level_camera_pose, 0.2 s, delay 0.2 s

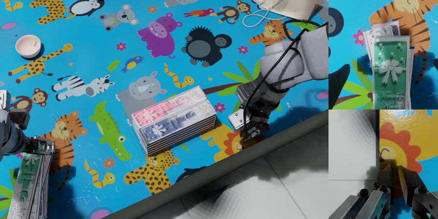R 215 993 490, -11 99 -5, -45 0 89, 14. L -328 932 413, 0 98 22, 100 0 1, 100. Camera 1015, 0 86 50, 100 0 0
R554748373489599495455500589014 L418733353500598522600500501100

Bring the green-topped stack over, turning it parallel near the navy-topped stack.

R554748373490599495455500589014 L418747353500598521600500501096
